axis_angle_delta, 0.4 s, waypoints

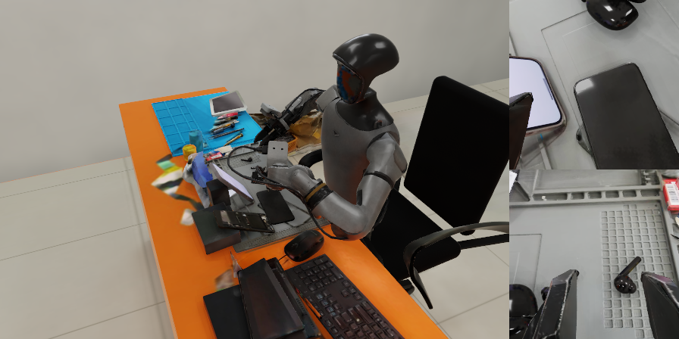R 166 -257 74, 81 4 -58, 1 -100 -5, 34. L 215 -44 97, -22 -75 -62, -92 37 -11, 82. Camera 552 701 723, -29 -75 -59, -93 36 0

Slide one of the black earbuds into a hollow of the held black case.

right position: 1.1 -1.1 -3.3; rotation: -0.24 -0.87 -0.44 8.9; gripper: 3.4
left position: -2.2 -9.5 -3.5; rotation: 0.34 0.00 -0.94 28.4
